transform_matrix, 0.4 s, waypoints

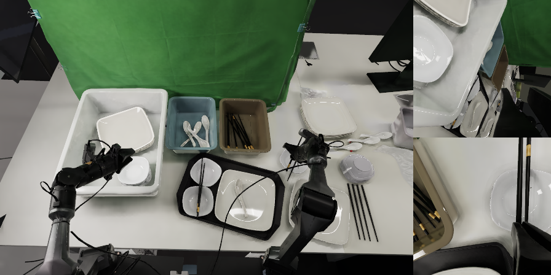R 414 -420 105, 36 0 -93, -48 -85 -19, 6. L 298 219 280, 70 -50 -51, 37 -36 86, 29. Camera -115 -37 1039, 55 -1 -84, 3 -100 3
right matrix: 0.799 -0.484 0.358 0.414 -0.519 -0.855 0.002 -0.420 0.305 -0.187 -0.934 0.105; gripper: 0.006
left matrix: 0.614 0.373 0.695 0.298 0.787 -0.357 -0.504 0.219 0.060 0.856 -0.513 0.280; gripper: 0.029

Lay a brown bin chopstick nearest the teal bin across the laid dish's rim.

right matrix: 0.804 -0.480 0.351 0.412 -0.512 -0.859 -0.002 -0.423 0.302 -0.179 -0.936 0.087; gripper: 0.002
left matrix: 0.616 0.373 0.694 0.298 0.786 -0.356 -0.506 0.219 0.059 0.857 -0.512 0.280; gripper: 0.030
